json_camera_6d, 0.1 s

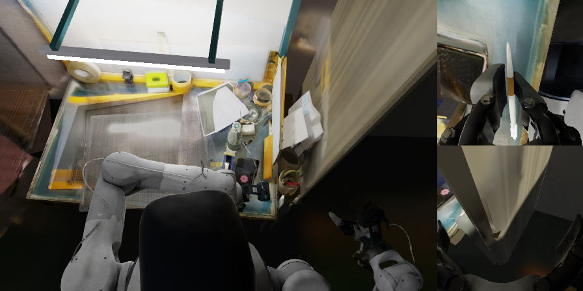R 414 190 959, -31 -74 60, 95 -29 15, 126. L 94 225 1147, 32 38 87, 4 91 -41, 7. Camera 1160, 0 -41 -91
{"right": {"position": [0.414, 0.190, 0.959], "rotation": [-0.065, -0.615, -0.786, 0.947, -0.286, 0.146], "gripper": 0.126}, "left": {"position": [0.094, 0.225, 1.147], "rotation": [0.947, -0.169, -0.274, 0.043, 0.909, -0.414], "gripper": 0.007}}

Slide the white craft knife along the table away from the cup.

{"right": {"position": [0.414, 0.190, 0.959], "rotation": [-0.065, -0.615, -0.786, 0.947, -0.286, 0.146], "gripper": 0.126}, "left": {"position": [0.068, 0.227, 1.146], "rotation": [0.947, -0.118, -0.298, -0.017, 0.910, -0.414], "gripper": 0.000}}
